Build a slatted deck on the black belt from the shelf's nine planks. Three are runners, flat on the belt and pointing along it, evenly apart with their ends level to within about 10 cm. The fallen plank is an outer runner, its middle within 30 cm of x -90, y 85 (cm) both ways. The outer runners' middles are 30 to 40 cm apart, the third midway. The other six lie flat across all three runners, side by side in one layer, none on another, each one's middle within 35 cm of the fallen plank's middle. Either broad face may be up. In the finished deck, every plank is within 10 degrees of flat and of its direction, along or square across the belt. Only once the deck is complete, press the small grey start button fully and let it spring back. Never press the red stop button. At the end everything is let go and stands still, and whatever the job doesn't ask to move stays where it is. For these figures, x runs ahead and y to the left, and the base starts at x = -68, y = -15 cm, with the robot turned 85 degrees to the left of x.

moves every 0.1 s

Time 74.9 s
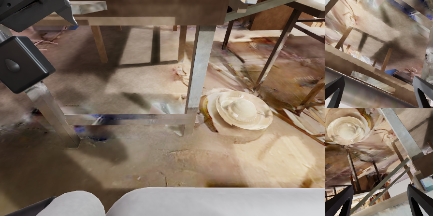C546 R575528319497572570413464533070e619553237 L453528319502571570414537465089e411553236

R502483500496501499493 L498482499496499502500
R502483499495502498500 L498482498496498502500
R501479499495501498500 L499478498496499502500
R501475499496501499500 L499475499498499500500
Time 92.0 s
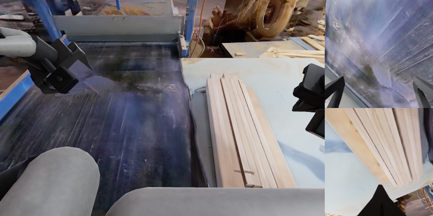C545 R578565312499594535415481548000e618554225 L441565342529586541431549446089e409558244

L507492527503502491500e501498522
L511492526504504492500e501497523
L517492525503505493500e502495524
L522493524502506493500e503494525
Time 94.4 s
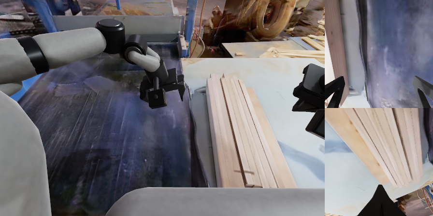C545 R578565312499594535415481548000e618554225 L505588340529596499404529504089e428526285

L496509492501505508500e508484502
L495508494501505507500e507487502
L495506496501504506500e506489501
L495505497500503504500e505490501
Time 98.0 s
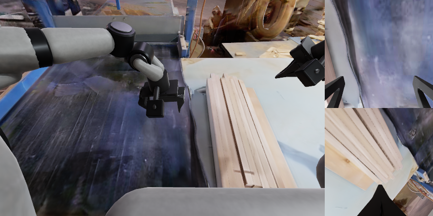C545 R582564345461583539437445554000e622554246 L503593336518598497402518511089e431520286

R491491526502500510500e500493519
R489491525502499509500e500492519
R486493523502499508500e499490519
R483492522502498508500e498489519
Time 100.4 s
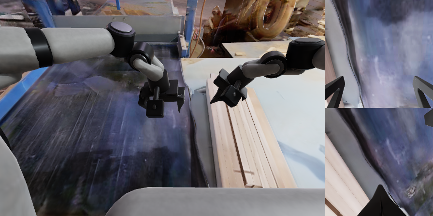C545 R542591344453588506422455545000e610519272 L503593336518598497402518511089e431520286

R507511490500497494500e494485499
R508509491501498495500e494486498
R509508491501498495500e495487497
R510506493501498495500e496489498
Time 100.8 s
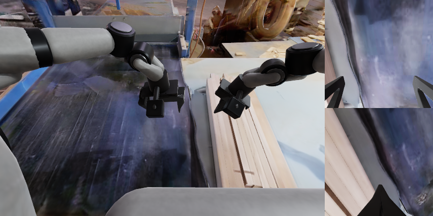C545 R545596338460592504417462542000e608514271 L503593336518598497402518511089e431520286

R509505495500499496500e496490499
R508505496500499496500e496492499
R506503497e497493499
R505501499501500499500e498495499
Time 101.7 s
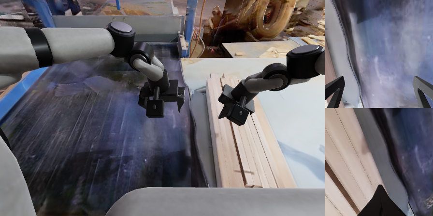C545 R548599335465594503415467541000e606511270 L503593336518598497402518511089e431520286

R501498502
R501499501
hold
hold
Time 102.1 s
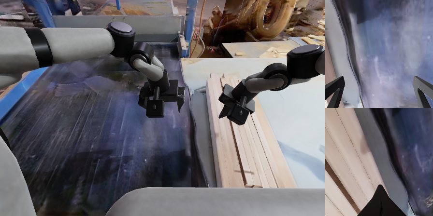C545 R548599336465594504415467541000e606511270 L503593336518598497402518511089e431520286

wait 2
R498507501
R495514502
R494519501
R495521500
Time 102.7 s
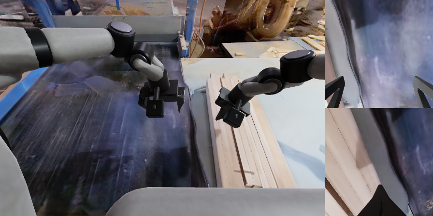C545 R547603337465594504415466540000e606513272 L503593336518598497402518511089e431520286

R497515500
R499509500
R500507499
R501508498
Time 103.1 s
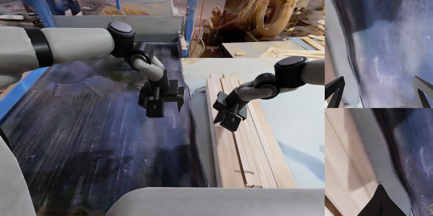C545 R546607337465593504415466540000e605515274 L503593336518598497402518511089e431520286

R496507496
R493509494
R484509493
R478509492
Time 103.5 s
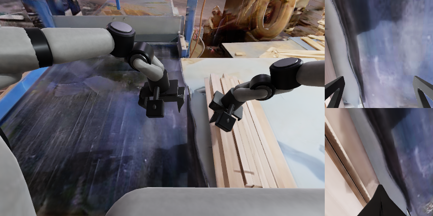C545 R542607338464593507416464541000e605516275 L503593336518598497402518511089e431520286

R478499495498499498500
R480489497497499498500
R482476503
R483468506
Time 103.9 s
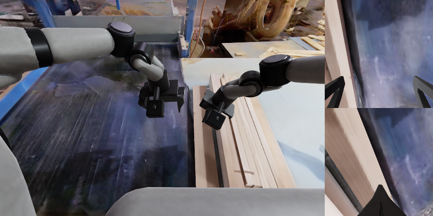C545 R535603337466594504415467542000e603514277 L503593336518598497402518511089e431520286

R499467500
R515471493501499499500
R525483481502499496500
R526494472503500494500
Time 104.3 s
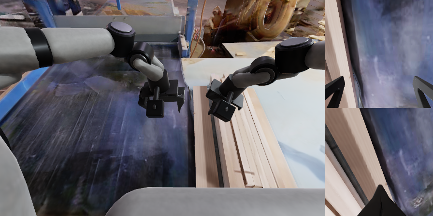C545 R539594334468595506414468539000e605508270 L503593336518598497402518511089e431520286

R520499467502499494500
R520498471503499495500 L511501501
R520497472504499495500 L523503502
R518498470504500495500 L530504501
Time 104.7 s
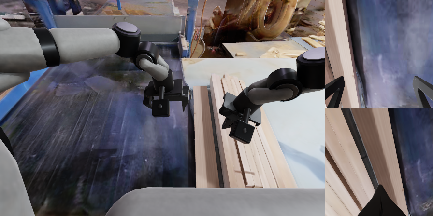C545 R548596320476597508410475536000e608504258 L508593338518598498402518511089e434521289

R518499471504500495500 L534506500
R517498473504499496500 L536507500
R517498473504500496500 L539508499
R511498481503500497500 L528505498
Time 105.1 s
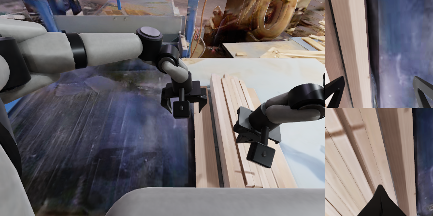C545 R555596309482598512409479535000e610501244 L521595338518598499402518512089e441525295

R511498480503500497500 L526509499
R516498476504499496500 L529513501
R517500468503499496500 L534516500
R517498470503499495500 L525518497
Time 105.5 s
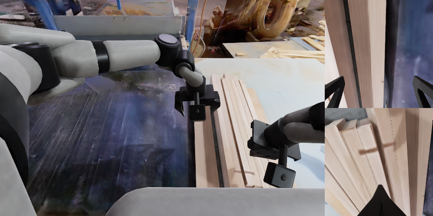C545 R561597299488598517407483532000e609501230 L531600339518598498402518512089e448530299

R516498469504499495500 L515521497
R517498469504499495500 L508523498
R518499470503500495500 L505514499
R518499470503499494500 L505504498
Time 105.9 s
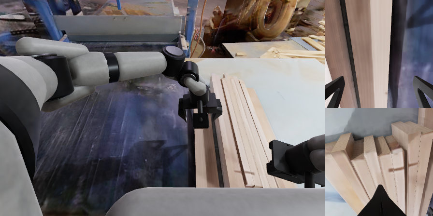C545 R568598287494598521405488529000e606505210 L533607338517599497402517512089e450534300

R518500469503499494500 L503500499
R515505471503500495500 L502499500
R511509474503501496500
R506509477
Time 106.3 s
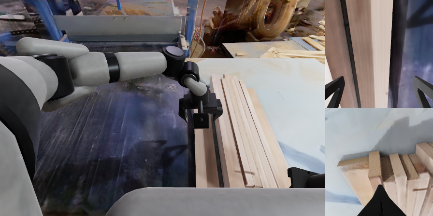C545 R575601275502597523404495528000e597513192 L534607338517598497402517512089e451534300

R503506483502500499500
R501502492
R497503494
R497505494
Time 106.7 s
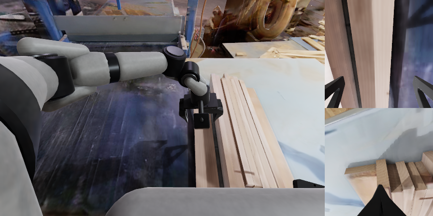C545 R576604271503597525404496529000e592517185 L534607338517598497402518511089e451534300

R496506492e492497495
R498504494e494493497
R497504495
R498503496
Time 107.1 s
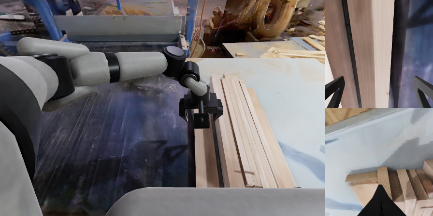C545 R576606268503597525404496528000e590517184 L534607338517598497402518511089e451534300

R497503496
R498504496
R498502497e497492500
Re498490502
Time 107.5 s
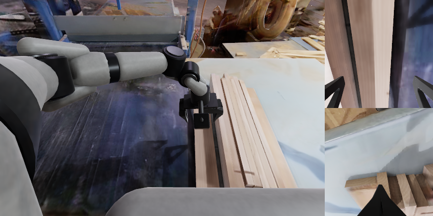C545 R576608266502597524404495528000e589517183 L534607338517598497402518511089e451534300

hold
R497498501
R498497502
R497497502
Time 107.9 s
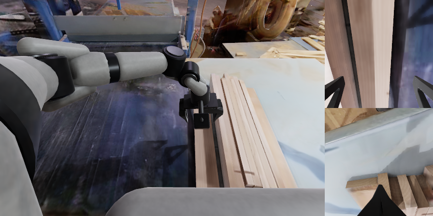C545 R576608266502597524404495528000e589516183 L534607338517598497402518511089e451534300

R498498502
hold
hold
hold
R502511503 L503510499
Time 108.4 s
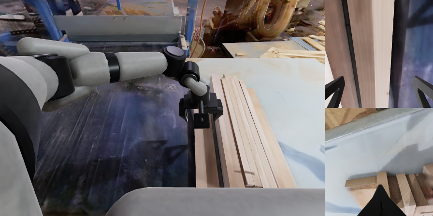C545 R575608268502597526404495528000e590515186 L534607339517598498402518512089e451535301

R503523506 L506521498
R503532503e541462567 L508528496
R502535500497498499500 L508528495
R502527505498498500500 L507524497
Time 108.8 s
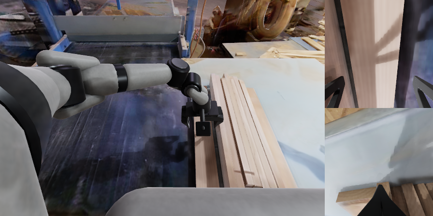C545 R576619271503596526404495529000e603505206 L537617338517598498402518512089e454540301

R502519508 L506523497
R502509512 L503518498
R503504512 L502513498
R503501512 L501507498
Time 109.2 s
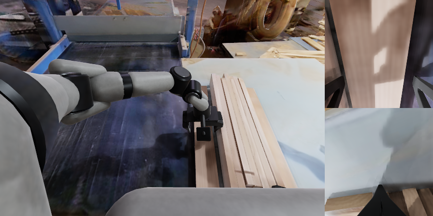C545 R576622276501597526404494528000e609505219 L538623338518598498402518511089e456544302

R505501512e506498518 L501505497
R505501512e506499517 L500503497499500501460
R503503508 L500503497499500501460
R506503497 L499502498500500500460
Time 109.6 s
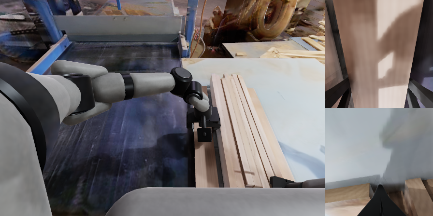C545 R578622281501596526404494528000e610504224 L539623338518598498402518511067e457544302

R515501496 L498502498500500500460
R522501496 L498502498500500501460
R530501497 L498502499500500501460
R536502498 L496489499
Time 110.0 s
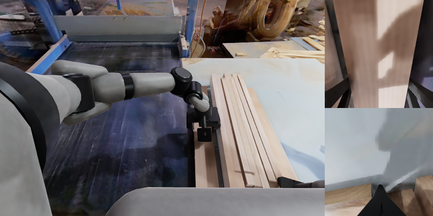C545 R583622280498597526404491527000e610504222 L539623338518598498402518511067e456544302

R537501498499500497500 L492476499
R500500500500500500500 L500500500 B500500500
R500500500 L500500500500500500490
R496500499 L501499496
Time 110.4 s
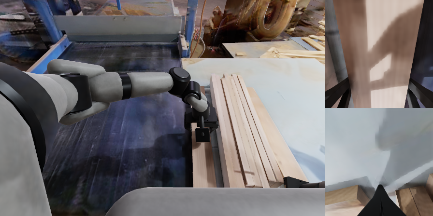C545 R585622280499596526404491528000e609503221 L537623337516599497402517511067e455544301

R497500499 L502493496
R497500499 L501494501
R498500499 L500494501
L500494501
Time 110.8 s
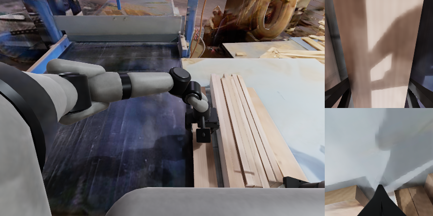C545 R585622280499596526404491528000e609503221 L537623337517599497402517511067e455543301

L501494501
L501496500
L502496500
L501497500
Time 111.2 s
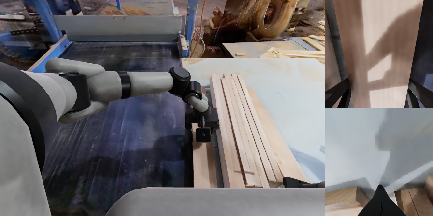C545 R585622280499597526404491528000e609503221 L537622336517599497402517511067e455543301

L500498500
hold
hold
hold
R505500501499499499500 L497488501
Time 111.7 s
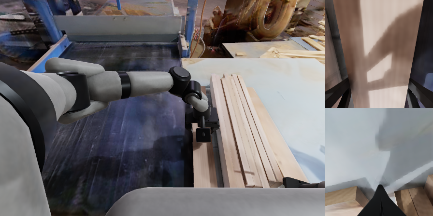C545 R585622280499597526404492528000e609503221 L537621336517599496402517511067e455542301

R511499503498500497500 L494476502
R515499503498500497500 L487468506501500503490
R518499503 L481468508502500505490
R515500501 L483478506502500504490
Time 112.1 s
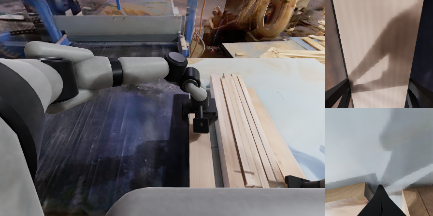C545 R588622281501597524404494527000e610503222 L532610337513599497402513512067e452535301

R515499502 L485483506502499504490
R520499503 L484486505502499506490
R525499503 L490490504501500504490
R526499503 L496497502
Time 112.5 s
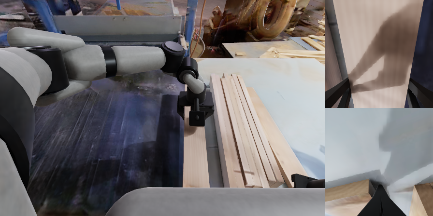C545 R592622282500597524404493527000e609503221 L528605339508600499401508512067e450530300

R520488502
R517476502
R510466503
R501466502
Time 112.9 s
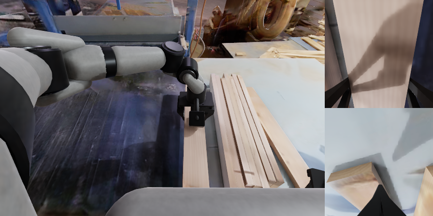C545 R598614282502597524404496527000e606501215 L528606339508600499401508512067e450531300

R498470502
R501476501
R502482501
R502485500
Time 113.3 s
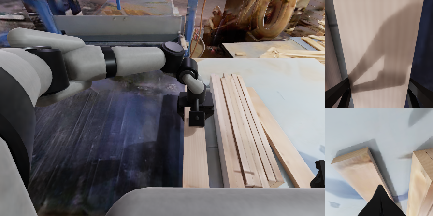C545 R597605283501597524404494527000e603500208 L528606339508600499401508512067e450531300

R501487499
R502488500
R501490500
R502490500e497505490
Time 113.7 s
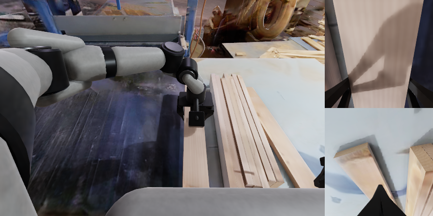C545 R596602283501597524404494527000e602500206 L528606339508600499401508511067e450531300

R501490499e497506489
R502490501
R506492501
R505496499
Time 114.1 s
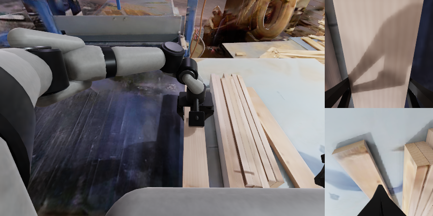C545 R595599283501597525404494526000e601502203 L528606339508600499401508511067e450531300

R504498499
R504498499
R504498499
R504498499
R503498500
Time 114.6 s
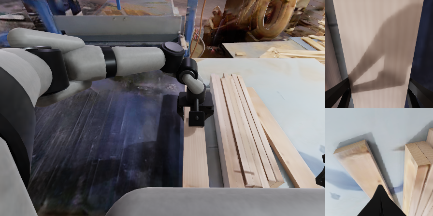C545 R596599283501597525404494527000e601502203 L528606339508600499401508511067e450531300

R502499500
hold
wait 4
R497499514500502501500 L488500499
R494499529499503503500 L477501499
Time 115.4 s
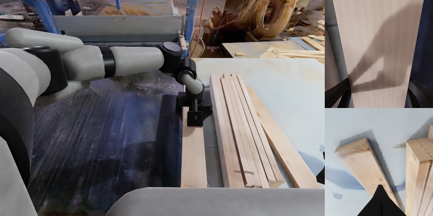C545 R596598286501597524405493530000e602501206 L525606339507600498401508511067e448530299

R490499539499503504500 L466502500500498501490
R487501536499503505500 L465502499
R488501536499503506500 L464501498
R492502525499502504500 L475500499
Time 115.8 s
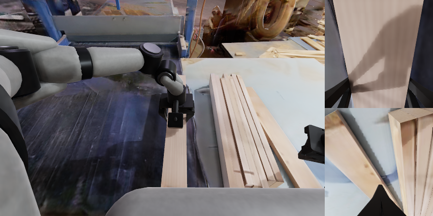C545 R593597301495597523407487534000e609501220 L511608339506600498401507509067e440528295

R492502526499502503500 L475500499501499500490
R489502529498503505500 L471500498
R491500538499503504500 L464501497
R491502525499502503500 L472501500
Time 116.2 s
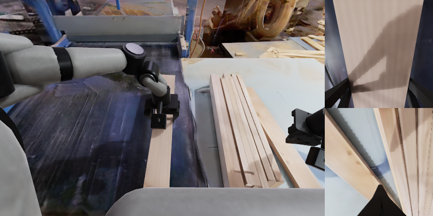C545 R590597312491597522409483538000e612502232 L499608339506600499401506508067e434526290

R491503525499502504500 L475501498500499499490
R490501531498503505500 L473502496
R490500538498504505500 L465502497500499500490
R488502524498502504500 L473500500
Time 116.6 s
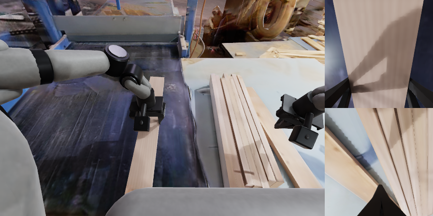C545 R588596325486597521412478543000e613504243 L488610338506600498400506507067e429525285

R490504522498502503500 L475499500
R490502529498503504500 L471500500500499499490
R490501537498504505500 L463501500
R488503522498501504500 L475500500
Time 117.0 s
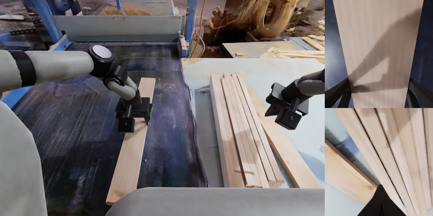C545 R585595337483596520416475548000e613507253 L477611337507600498400507507067e425524281

R491505512498500502500 L473500501
R493503510498500502500 L469501500501498499490
R496501514499502502500 L460502500
R494501509 L471501500
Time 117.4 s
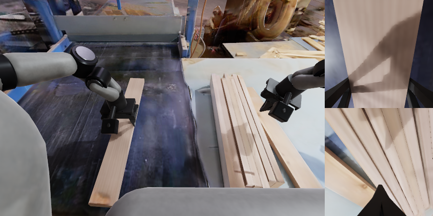C545 R584596341481596519417474550000e612509258 L466611337507600499400507506067e422523278

R494503502 L474500501
R498503500 L471500501
R499502500 L461502501500498500490
R499502500 L471502499
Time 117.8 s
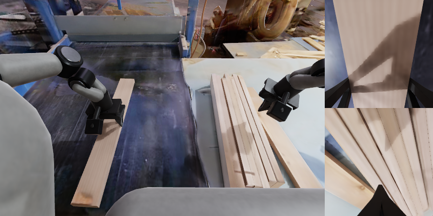C545 R583596341480596519417473550000e612510259 L453613337507600499400507505067e420523274

R498502500 L474502499
L471501500501499499490
L462501500
L470501498
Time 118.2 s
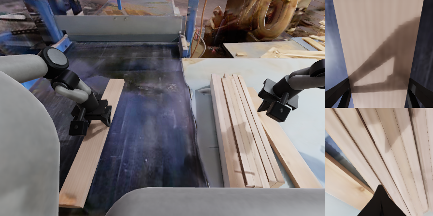C545 R583597341480596518417473550000e612510259 L441613337507600499400507504067e418524272

L473502498500498501490
L471501500
L462501501500498500490
L471501498
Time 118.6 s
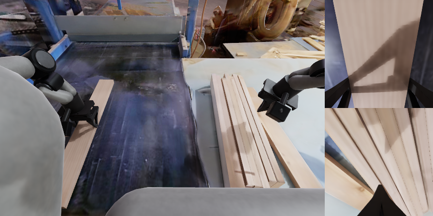C545 R583597341480596518417473550000e612510259 L430614337507600499400507502067e416526271

L474503497
L471502499500499499490
L465502500
L472502498
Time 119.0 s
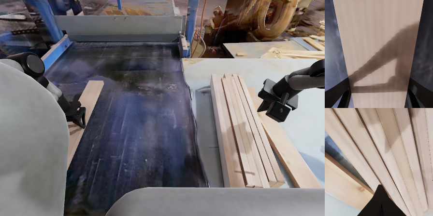C545 R583597341480596518417473550000e612510259 L418616337507600499400507501067e415528270

L484508498
L490511500
L489512500
L493510502501499500490
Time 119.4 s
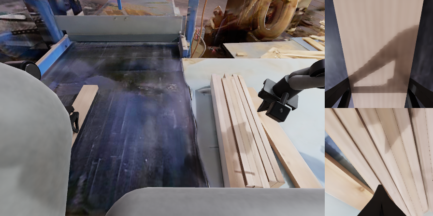C545 R583597341480596518417473550000e612510259 L413620335506600498400506500067e415531270

L497506504
L499505504
L501505504
L502506504
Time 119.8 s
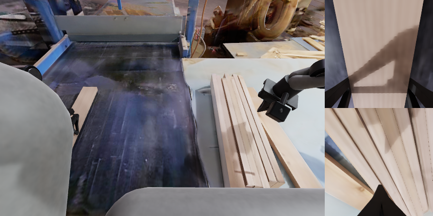C545 R583597341480596518417473550000e612510259 L412623335506600498400506499067e415533271

L501506504
L501505504
L501503503
L501500503501500499515
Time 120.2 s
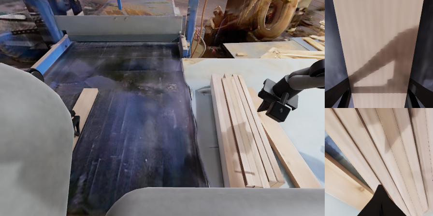C545 R583597341480596518417473550000e612510259 L412625335507600498400507499067e415534271

L501499504501500499515
L501499504501500500514
L502500502
L502501501
